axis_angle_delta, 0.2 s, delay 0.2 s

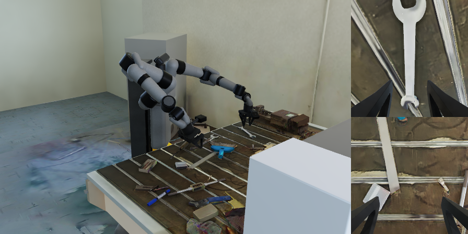R 293 -380 155, 31 39 -87, 77 -64 -1, 74. L 542 192 55, 0 0 -100, -88 -48 0, 41. Base. Camera 492 -1821 822, -19 92 -34, 98 20 0

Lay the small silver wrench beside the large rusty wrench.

right position: 0.0 0.0 0.0; rotation: -0.01 0.73 0.68 0.2; gripper: 7.5
left position: 0.0 -0.1 -0.6; gripper: 4.2
base: 0.0 0.0 0.0
